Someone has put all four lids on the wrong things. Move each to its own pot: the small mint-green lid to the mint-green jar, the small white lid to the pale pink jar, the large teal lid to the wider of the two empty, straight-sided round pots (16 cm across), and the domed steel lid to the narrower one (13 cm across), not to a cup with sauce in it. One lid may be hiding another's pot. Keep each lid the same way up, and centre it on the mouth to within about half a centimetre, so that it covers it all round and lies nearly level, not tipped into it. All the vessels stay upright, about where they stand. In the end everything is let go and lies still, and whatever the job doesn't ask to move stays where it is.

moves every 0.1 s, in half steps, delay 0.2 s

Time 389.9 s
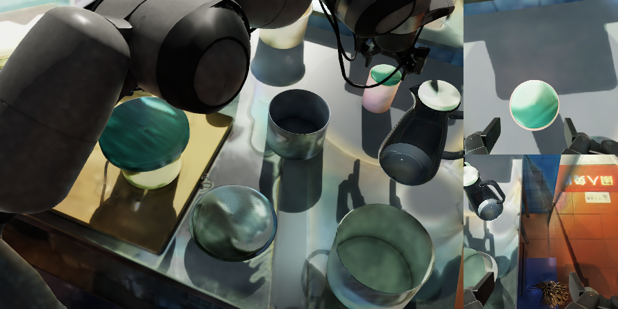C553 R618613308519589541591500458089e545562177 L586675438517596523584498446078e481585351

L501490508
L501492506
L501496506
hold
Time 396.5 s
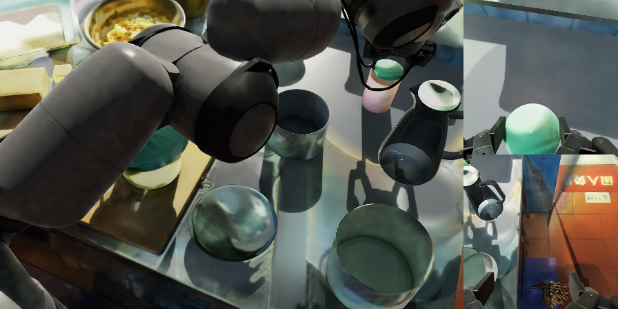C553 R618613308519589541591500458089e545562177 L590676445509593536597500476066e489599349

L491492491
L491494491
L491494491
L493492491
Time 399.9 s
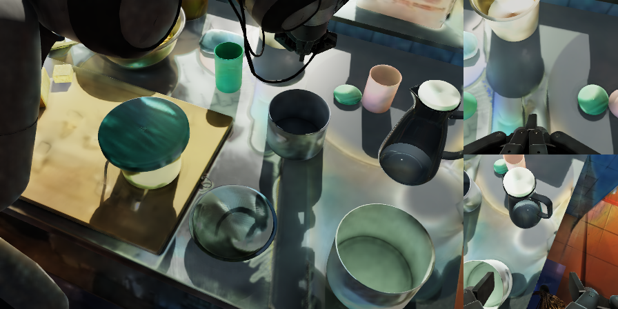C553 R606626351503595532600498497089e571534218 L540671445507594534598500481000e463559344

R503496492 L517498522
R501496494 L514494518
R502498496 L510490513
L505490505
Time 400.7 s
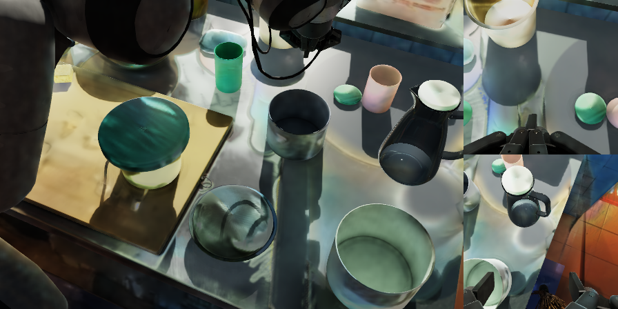C553 R606625349504594533600497496089e570535216 L543671449507593535598500482000e465562346

L495500495
L497500494
R496504521498496500500 L501502494498508500540
R495510539496490500500 L503504494498516500540
R489520576494482501500 L513510492498534500540
R485528613490474501500 L521514493496548500540
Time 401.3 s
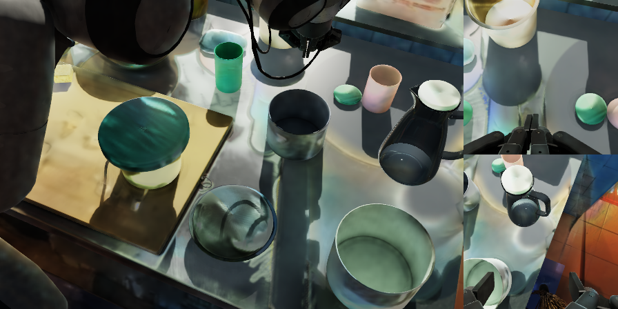C553 R606625349504595532600497496089e571535217 L542671449506593535598500481009e465562346

R484538649486466502500 L530522494496564498540
R483546673484462504500 L536526498498576498540
R483552679484462504500 L542526501498584496535
R483556677484464504500 L547526504497588494525
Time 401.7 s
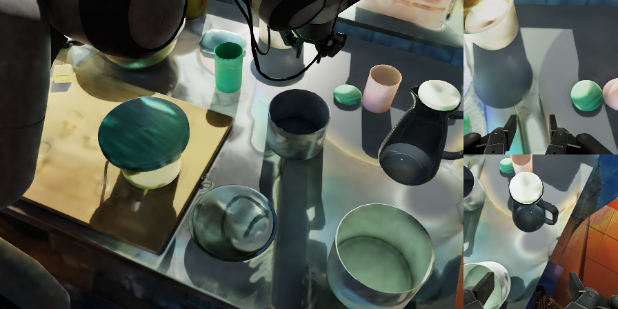C553 R604627359501596529600497507089e573534229 L544673447511595531592503460048e463563348

R483566663486470504500 L551524508499590494515
R482572651488474503500 L554524512499590494506
R481578623492482503500 L552524512499586494500
R478580601497486504500 L550522510498582496500
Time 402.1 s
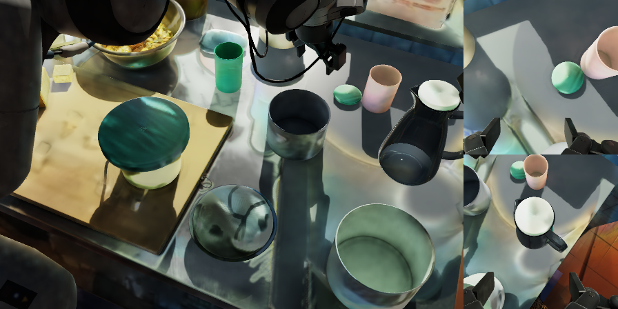C553 R601636382497598521597498523089e574536256 L550677445522595521563502422078e459568355

R479566577498490504500 L550522510496574497500
R479552561500492504500 L548522512496568497500
R484530548504494503500 L556538513497560494500
R484516538505496505500 L564554516497552494500
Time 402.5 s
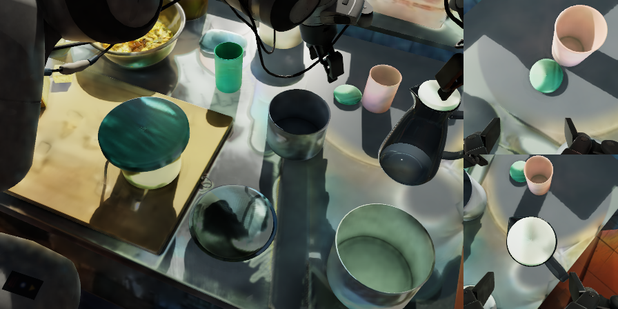C553 R600645391496598518596499526089e574541269 L554681444526596511533502406078e457574360

R486510532507496505500 L564566516497536494500
R487508528507496505500 L563572521499522494500
R487508526504496503500 L553560520499512494500
R487510524504496503500 L539544522502506496500
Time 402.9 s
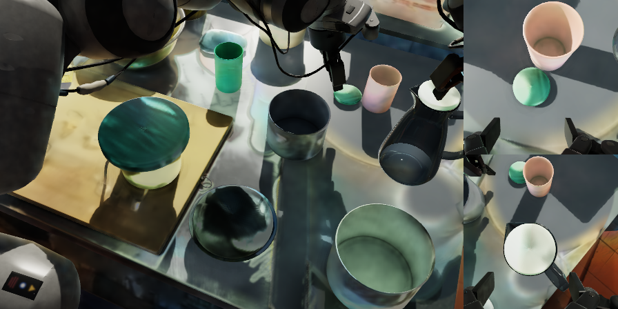C553 R600647393496598517596499527089e574542272 L561688444528596502511499401078e460585364

R488510522504496503500 L521524524
R492510517 L509508525
R497506510 L501498524
R502502504 L499496522
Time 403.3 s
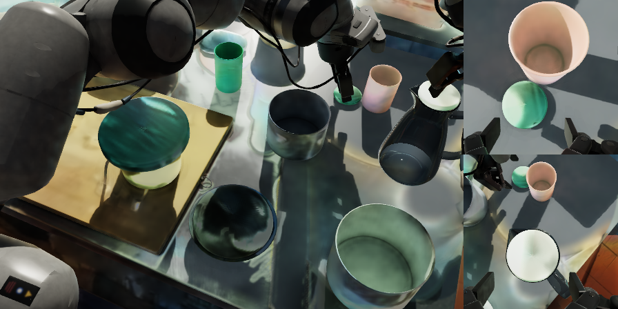C553 R598648395494598519596500528089e574543273 L567695444531595500508498400078e464594366

L496496519
R502496498 L498498516
R502496496 L497502512
R500498496 L499502508
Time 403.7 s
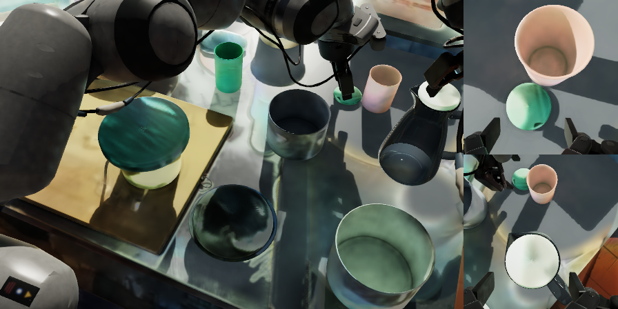C553 R598648397494598519596500529089e574544275 L568695445531595501508498400078e465595366

R500498496 L499504506
R498498496
R498498496
R498498496
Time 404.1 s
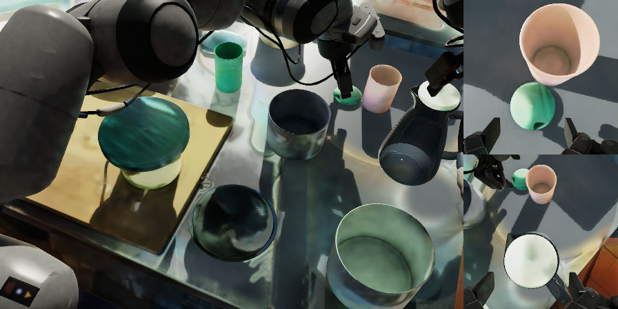C553 R598648397494598520596500529089e574544275 L567695446531595502507499400078e465596366

R500498496
R500498496
R500498496
R500498496
R500498496
R500498496
R500498496
R500500496
R499500494
R499502494
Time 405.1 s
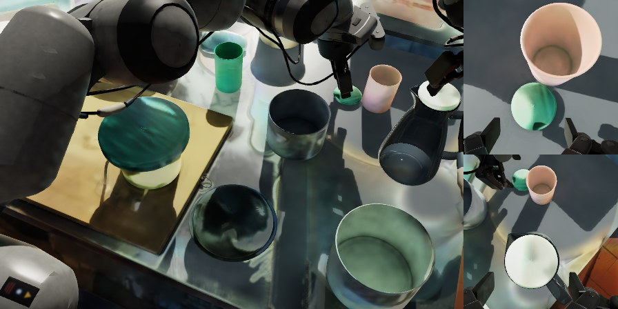C553 R598648397494598520596500529089e574543274 L568695447531595502507500400078e465596366

R499502494
R500502496
hold
hold
hold
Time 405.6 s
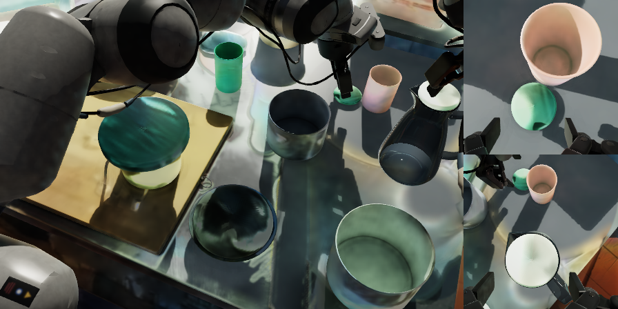C553 R598648396494598519596500529089e574543274 L568695447530595502507500400078e465596366

hold
R495510509 L508512499
R492522517 L518524500
R489534525 L528538501
R488546534 L535550506
R492550537 L533550508
R497548539 L527548511
R500534536 L520534514
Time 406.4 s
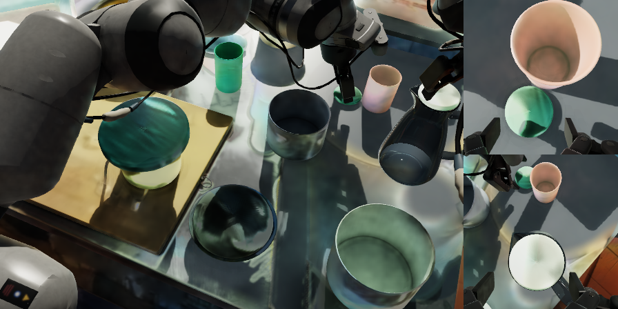C553 R596651396493598518596501530089e574544275 L570699445530595501506499400078e467599366

R502522534 L512520515
R504510534 L508510515
R504506532 L506504513
R504506530 L505504511
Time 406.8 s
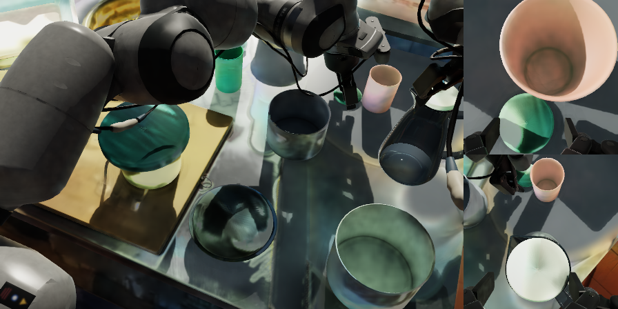C553 R596655397493598518596501530089e574545278 L572703445530595501507499400078e470604365

R503508528 L507506507
R503510526 L507508505
R502510518 L504508503
R501506512 L502504502
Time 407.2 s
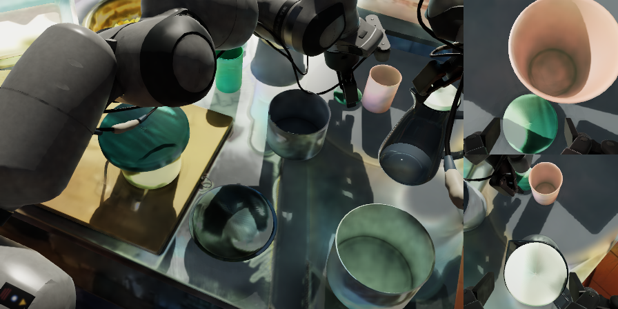C553 R596655399493598519596501529089e574546279 L572703447530595502507499400078e470605365

R500502504
hold
R500496496
R500496496
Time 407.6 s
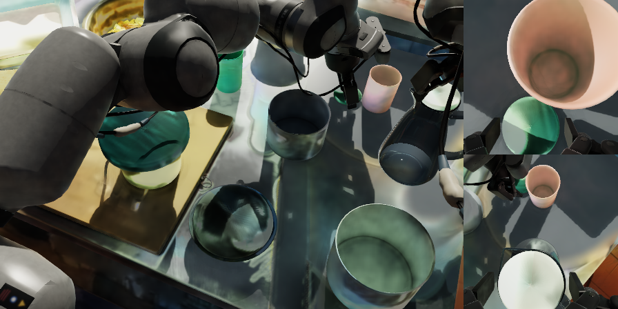C553 R596657402494598519596500529089e574548281 L573704447530595502507500400078e471607365

R499496494
R499496494
R499496494
R499496494
R499496494
R499496494
R499496494 L500500498
R497494494 L502502498
R497496492
R497498492
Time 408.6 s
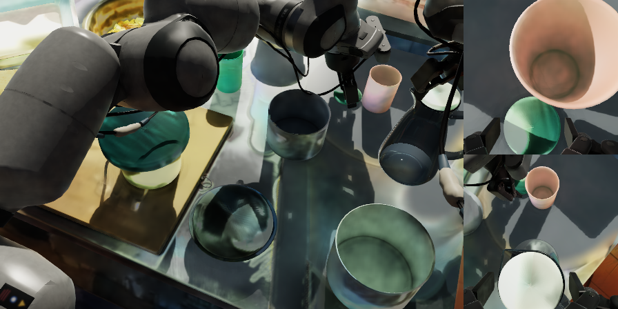C553 R596656402494598520596500529089e574547281 L573704447530595502507500400078e471607365

R497502492
R497502492
R499504492
R497502492
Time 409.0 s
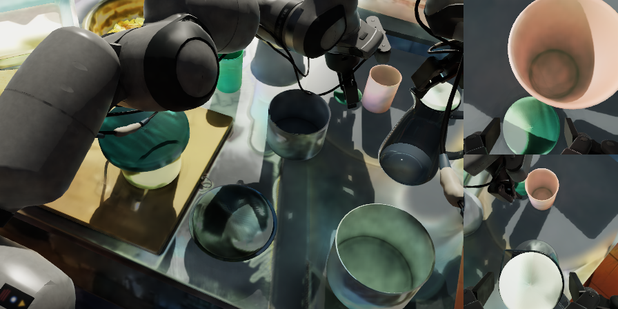C553 R596655402494598520596500528089e574547281 L573704447530595502507500400078e471607365

R499502494
R500500496
hold
R500498498500500500460 L500500500500500500460
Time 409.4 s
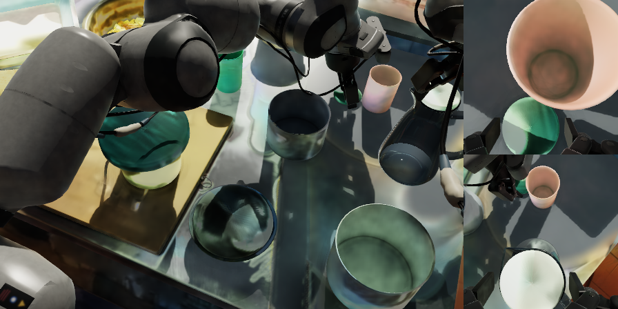C553 R596656401494598520596501528089e574547280 L573704447530595502507500400078e471607365

R500500500500500500460 L500500500500500500460
R500500500500500500460 L500500500500500500460
R500500500500500500460 L500502500500500500460
R500502500500500500460 L500502500500500500460
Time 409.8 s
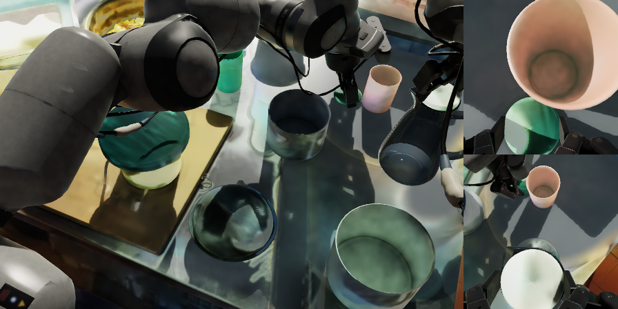C553 R596656401494598520596501528074e574547280 L573704447530595502507500400065e471607365

R500502500500500500460 L500502500500500500460
R500502500500500500460
hold
hold
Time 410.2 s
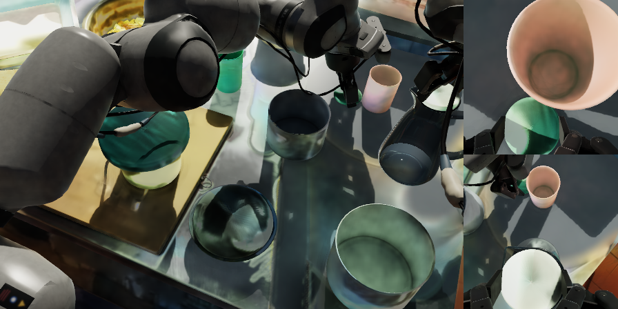C553 R596656401494598520596501528071e574547280 L573704447530595502507500400065e471607365

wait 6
R500482500 L490484503
R500464500 L481468506
R497446510 L459434513
R494432521 L437400516
R491440543 L411364513
R490456564 L390342505
R484484588498502496490 L366346494
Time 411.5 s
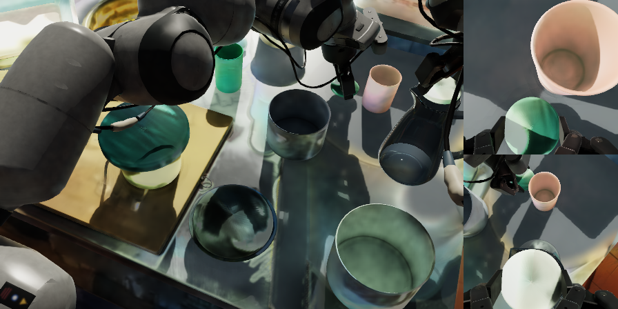C553 R595650402493598520596501528071e574546279 L570698451531595504508501400065e468602365

R483510611496504497490 L349360484494504503490
R485550623495512495490 L330396476494504503490
R485578627495520495490 L317428470496506502490
R489606612497528494490 L309460467496506502490
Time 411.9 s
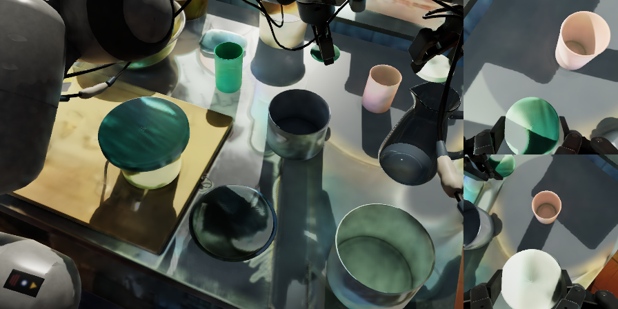C553 R591645410492597521596502527071e573549283 L553677457532595504508501400065e456586366

R490618598497534494490 L307478467498506502490
R496610583499534494490 L309484469
R501596574501530494490 L313486472
R506568564503524492490 L332484474502504500490
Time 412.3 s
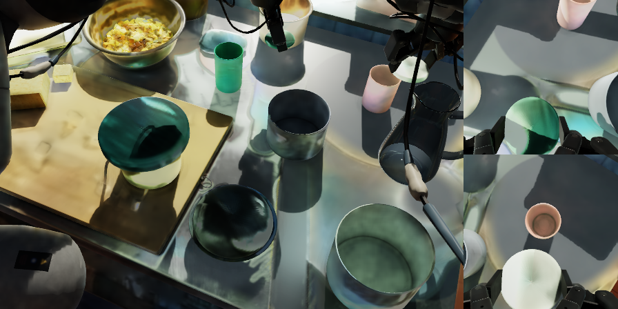C553 R587660422494598519599504513071e572560295 L526671458531595500506499400065e440572364

R509548555503518492490 L346482476
R511524545503512492490 L376482477
R512510537503506492490 L401482478
R512502529503502492490 L431484476
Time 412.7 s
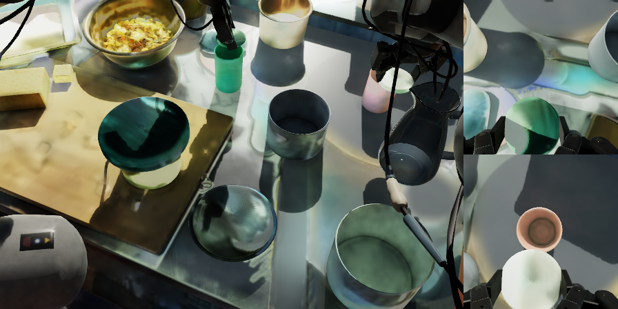C553 R586671427496598519600504501071e571569302 L499671459531595499505498400065e428565360

R511500525503500492490 L453486477
R511502521503500492490 L477486477
R510504519503500492490 L491486479
R508506517501500494490 L500486480
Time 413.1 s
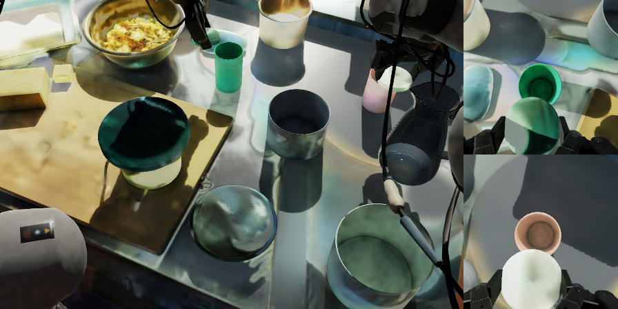C553 R586671429497598519600504499071e571570303 L487670459530595499504498400065e423562357

R506506513 L502486482
R503504510 L502486484
R503502506 L500486484
L498488486
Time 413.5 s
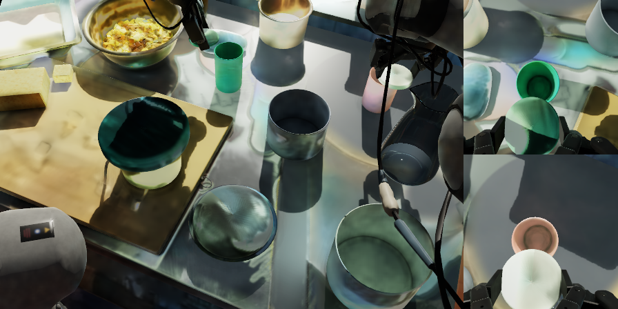C553 R587672431499598520600501499071e570572304 L486670458530595499504498400065e422561357

R502496498 L499494488
R500496496 L499498492
R499498494
R499498494
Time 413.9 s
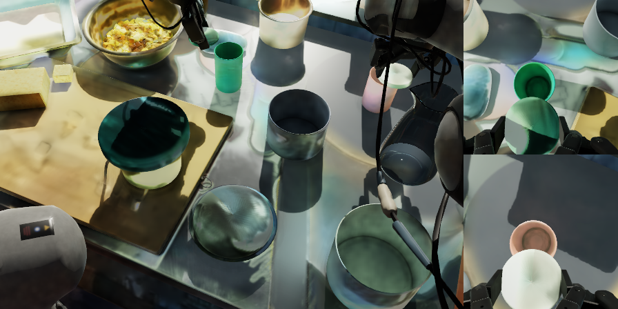C553 R588672432500598520600500499071e570573305 L486668457531595500504499400065e422559355

R499498494 L502502504
R499498494 L503502506
R499498494 L503502506
R499498494 L503502506
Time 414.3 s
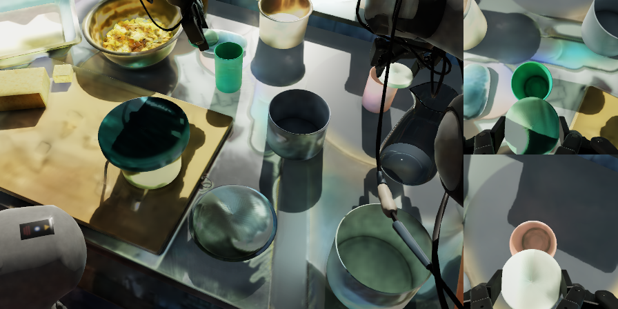C553 R588672432500598520600500499071e570573305 L486669456530595501504499400065e422558354

R499498494 L503502506
R499498494 L503502506
R497498494 L503502506
R497498494 L503502506
R497498494 L503502506
R497498494 L503502506
R498498496 L503500506
R498498496 L502500504
R498500496
R498500496
R498502498
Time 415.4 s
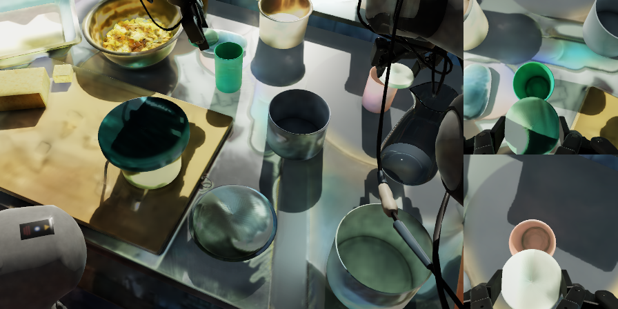C553 R588672432500598520600500499071e570573305 L486669456531595501504499400065e422559354

R498500500
R498500500
hold
hold
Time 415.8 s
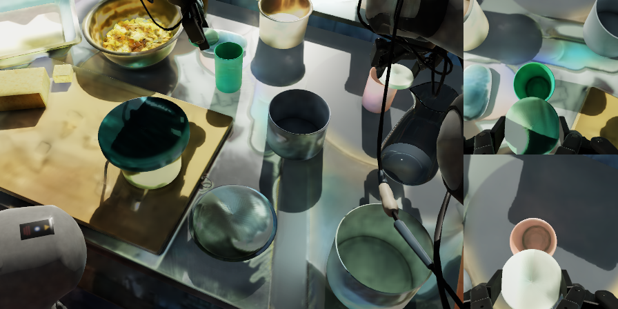C553 R588672431500598520600501499071e570572304 L486669457531595501504499400065e422559355

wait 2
R500504514 L510504499500508500490
R501506524 L524506499500514500490
R501516542 L544516501500522500490
R501526560 L559528501498528502490
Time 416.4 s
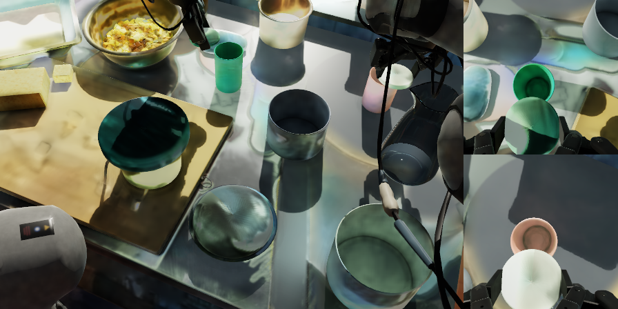C553 R587672431499598520600501499071e570573305 L487669457531595501502500400065e422559355

R502538570 L561536503498528502490
R503548574 L555542505498528504490
R504548564 L533540508500520504490
R504544554 L515536510500514504490
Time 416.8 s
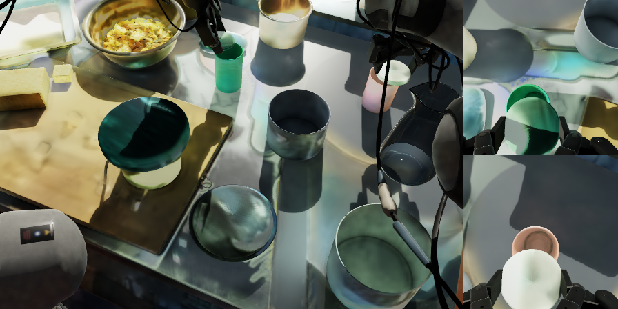C553 R587673435499598520600502499071e571577307 L496671456532595497490500400065e425563358

R503532540 L497524510501508506490
R502522530 L487514510501506506490
R499514524 L485508508501504508490
R498510518 L485504506501504508490
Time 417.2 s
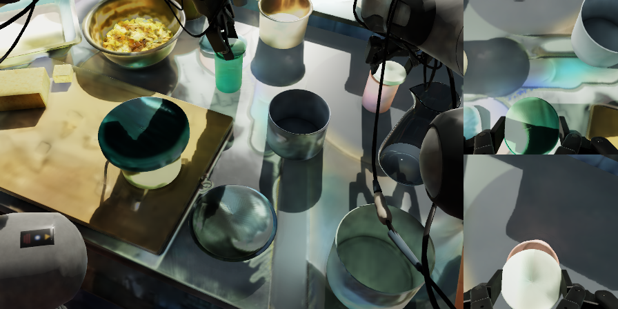C553 R588677440499598520600501499071e572585311 L501676456533594494484500401065e426567362

R498510516 L484504504501502508490
R498512514 L486506502501502508490
R500510516 L488506501499502506490
R500502518 L492504501
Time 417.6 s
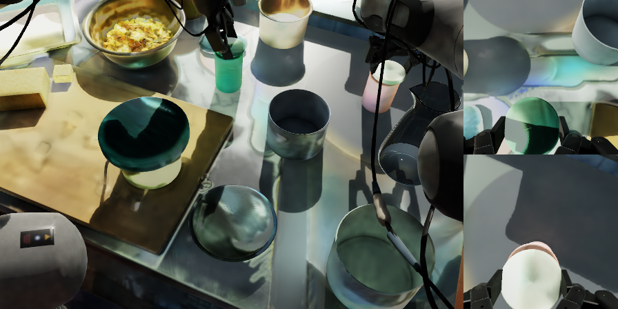C553 R587678440499598519600501499071e572587311 L501676457532595495483500401065e426568362

R502494516
R501494510
R500494504
R500492500
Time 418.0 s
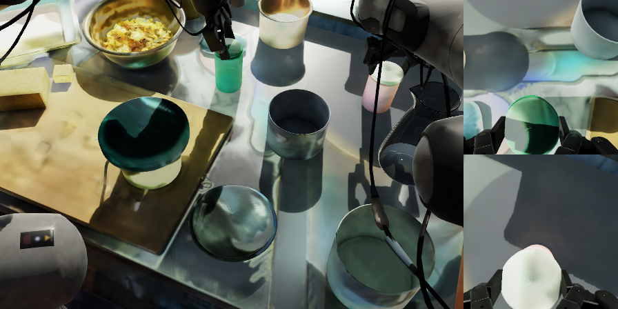C553 R587680442499598520600501499071e572590312 L499676457530595494481499402065e427568362

R500492498
R502494498
R502496496
R502498496
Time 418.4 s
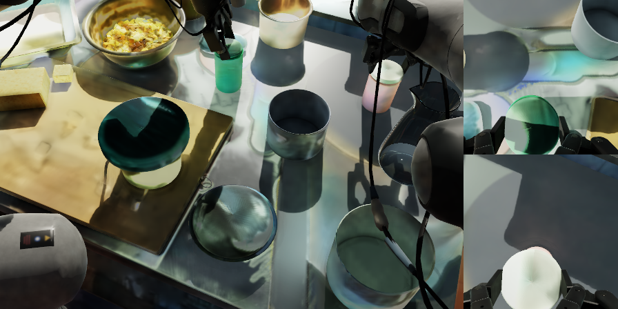C553 R587679443499598520600501499071e572591313 L499677457530595494482499402065e427568362

R501498494
R499498494
R499498494
R499498494
R499498494
R499498494 L502500500
R499498494
R500498496
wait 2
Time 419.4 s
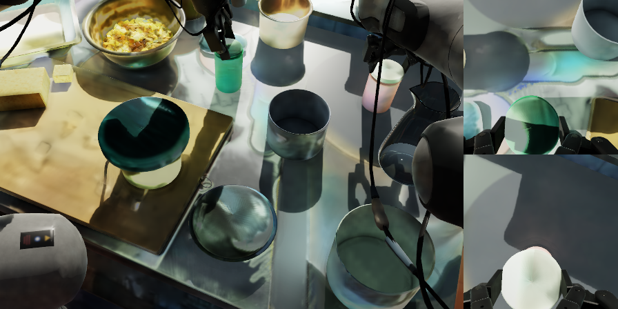C553 R588679443499598520600501499071e572591312 L500676457530595494482499402065e427568362

hold
hold
hold
hold
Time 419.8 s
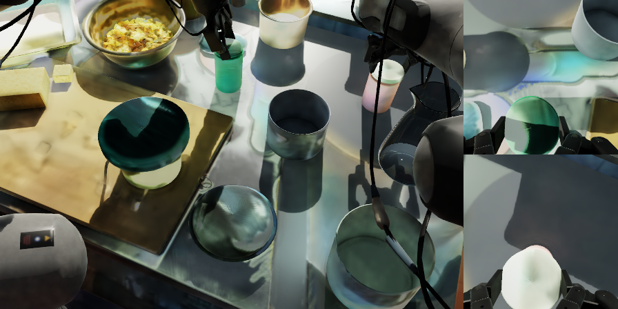C553 R588679442499598520600501499071e572590312 L500676457530595494482499402065e427568363

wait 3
L502500502
R500500500 L504500502
L504500502
hold
hold
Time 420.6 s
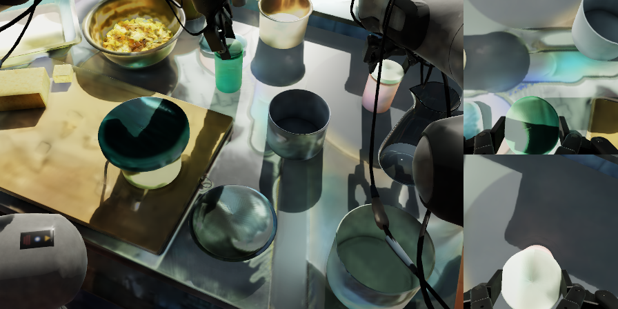C553 R587679442499598520600501499071e572590312 L500676457530595494482499402065e427568363

hold
hold
R500500502502500500518 L500500500500500500516
R500500502502500500518 L500500500500500500516
R500500502502500500518 L500500500502500500516
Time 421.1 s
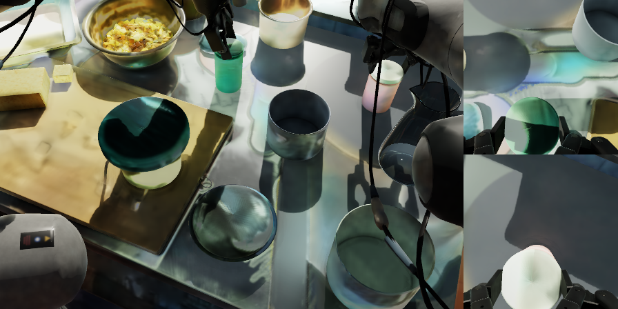C553 R587679442500598520600501499071e572590312 L500676457530595494482499402065e427569363

R500500500500500500512 L500500500500500500508
hold
hold
hold
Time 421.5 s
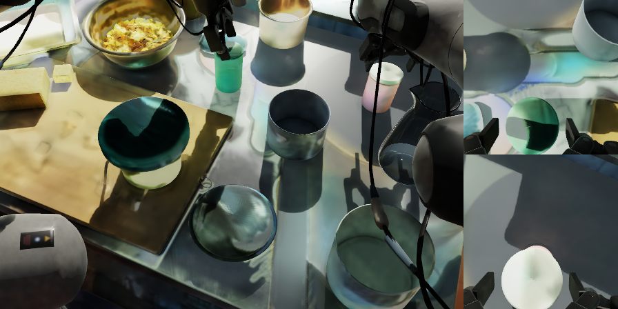C553 R587679442500598520600501499089e572589312 L500676457530595494482499402081e427569363

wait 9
R500500500500508500500 L498508500
R500500500500518500500 L496516500
R500500500500532500500 L495518505
R500502498500542500500 L495518509
R498502498502546498500 L497514512
R498502498502548498500 L500508516
